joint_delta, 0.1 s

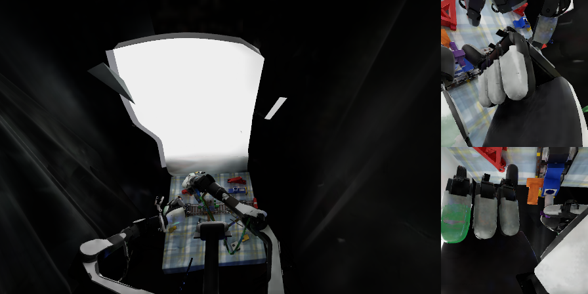R joints -4 -114 115 3 -37 -77, 518 96 98, -51 21 -84, -74 -60 30, 90, tips 48 137 67, 57 20 76, 27 85 -6, 44 78 -15, 57 75 -29. L joints 49 -52 66 46 -49 106, 489 197 112, 64 2 -77, 2 -100 -1, 10, tips 38 -90 69, 41 -57 75, 19 -77 4, 34 -75 -9, 48 -74 -22. Camera -47 -45 1183, 64 0 -77, -3 -100 -3

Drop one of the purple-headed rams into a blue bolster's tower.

R500500500500500500505t500499500i500501500 L502495503498499502490i500500500
